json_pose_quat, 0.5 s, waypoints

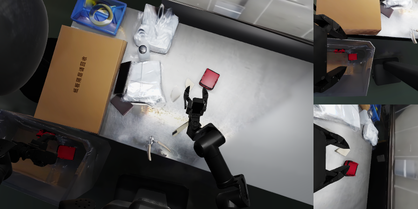R 619 -113 80, 88 6 -48, 8 -100 1, 63. L 198 494 105, 3 -22 -97, -99 10 -6, 94. Camera 315 15 1502, 13 3 -99, 19 -98 -1
{"right": {"position": [0.619, -0.113, 0.080], "rotation": [0.016, -0.859, -0.034, -0.510], "gripper": 0.063}, "left": {"position": [0.198, 0.494, 0.105], "rotation": [0.062, 0.664, -0.739, 0.095], "gripper": 0.094}}

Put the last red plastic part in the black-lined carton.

{"right": {"position": [0.670, -0.169, 0.072], "rotation": [-0.047, -0.921, 0.131, -0.363], "gripper": 0.094}, "left": {"rotation": [0.063, 0.664, -0.739, 0.095]}}
